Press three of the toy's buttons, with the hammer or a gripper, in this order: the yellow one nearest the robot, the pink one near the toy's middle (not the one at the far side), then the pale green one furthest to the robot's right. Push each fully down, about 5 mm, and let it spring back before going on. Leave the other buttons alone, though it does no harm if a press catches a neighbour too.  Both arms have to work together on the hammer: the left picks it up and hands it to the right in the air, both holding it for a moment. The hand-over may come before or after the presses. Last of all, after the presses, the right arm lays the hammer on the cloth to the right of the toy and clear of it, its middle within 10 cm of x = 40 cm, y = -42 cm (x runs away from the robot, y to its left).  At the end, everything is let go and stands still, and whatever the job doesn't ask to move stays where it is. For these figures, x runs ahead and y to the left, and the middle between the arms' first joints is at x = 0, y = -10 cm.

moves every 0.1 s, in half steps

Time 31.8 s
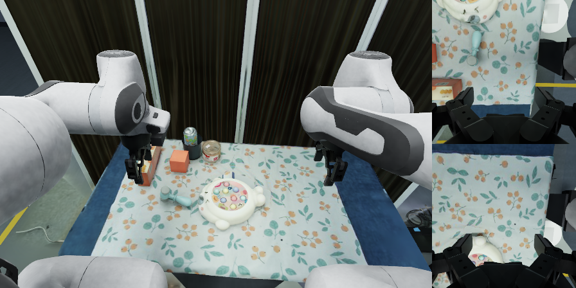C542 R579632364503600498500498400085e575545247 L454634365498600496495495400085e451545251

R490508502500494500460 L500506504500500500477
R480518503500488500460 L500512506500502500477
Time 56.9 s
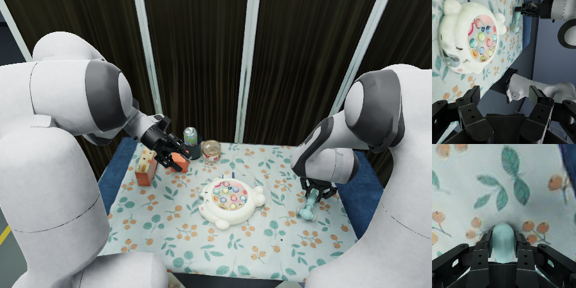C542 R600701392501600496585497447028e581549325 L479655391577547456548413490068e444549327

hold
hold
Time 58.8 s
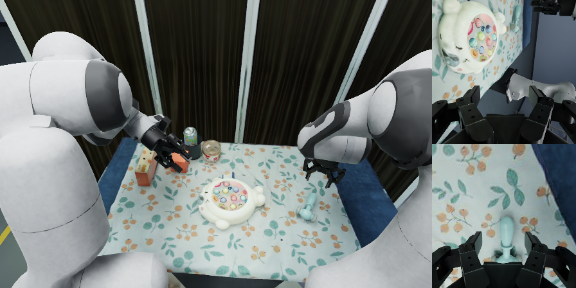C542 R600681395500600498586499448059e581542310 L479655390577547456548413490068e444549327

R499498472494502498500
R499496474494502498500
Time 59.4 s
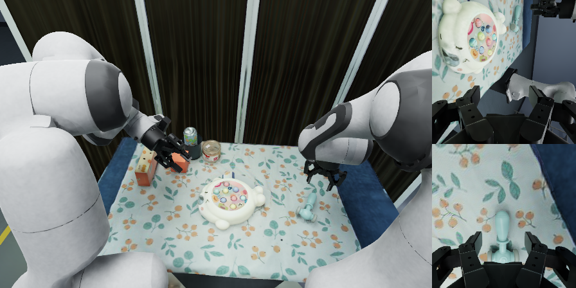C542 R600681392501600495585497448059e581542308 L479655390577547456548413490068e444549327

hold
hold
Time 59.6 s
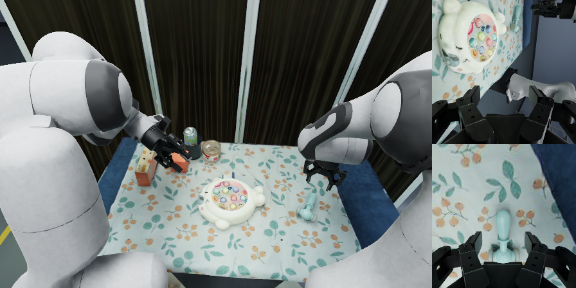C542 R599681392501600495585497448059e580542308 L479655390577547456548413490068e444549327

hold
R502504500
R502504502
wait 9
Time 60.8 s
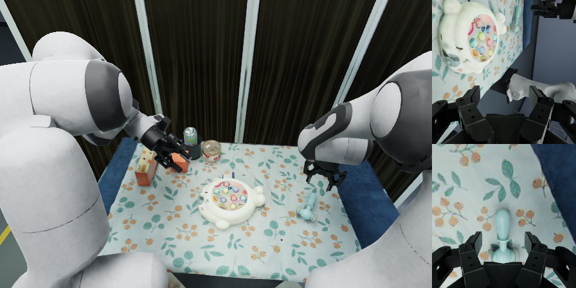C542 R599681391501600495585497448059e580542308 L479655390577547456548413490068e444549327

hold
R502500504
R502498504
R502498504
R502498504
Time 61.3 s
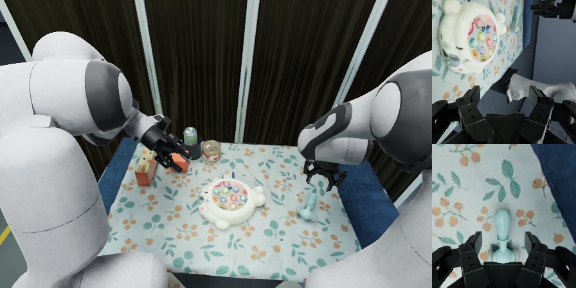C542 R599681391501600495585497448059e580542308 L479655390577547456548413490068e444549327

hold
hold
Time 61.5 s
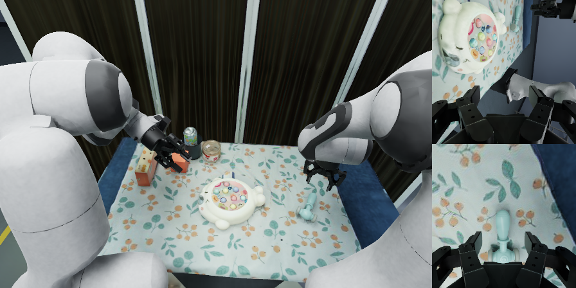C542 R599681392501600495585497448059e580542308 L479655390577547456548413490068e444549327

done
